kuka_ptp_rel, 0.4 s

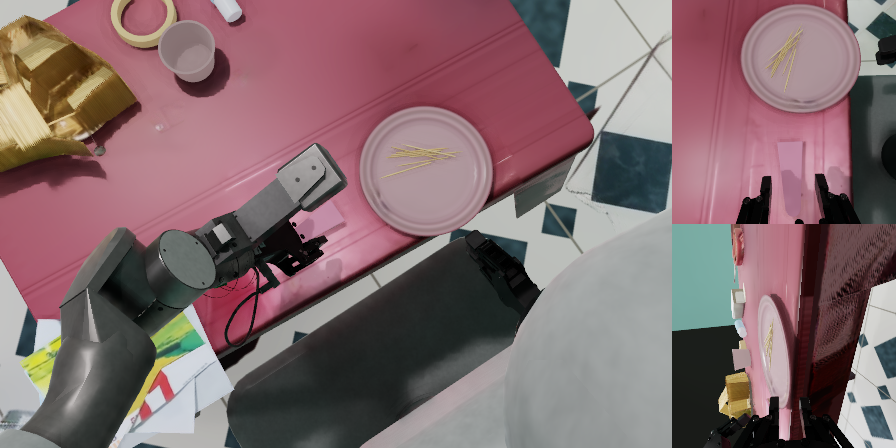R joints -33 9 -31 -58 111 -22 52, 174 -136 20, 94 8 -32, -32 0 -95, 19. L joints -30 36 80 -84 -14 20 -29, 294 18 53, 2 -57 -82, -100 -3 0, 41. Camera 118 89 1017, 16 -10 -98, -54 -84 0

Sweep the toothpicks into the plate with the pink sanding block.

R: PTP_REL {A1 -3.45, A2 1.77, A3 -0.42, A4 -6.16, A5 -0.48, A6 -1.78, A7 -1.99}
R: GRIP(19.5)
L: PTP_REL {A1 -0.73, A2 3.57, A3 -0.75, A4 -4.41, A5 -0.76, A6 1.27, A7 -1.06}
L: GRIP(41.9)
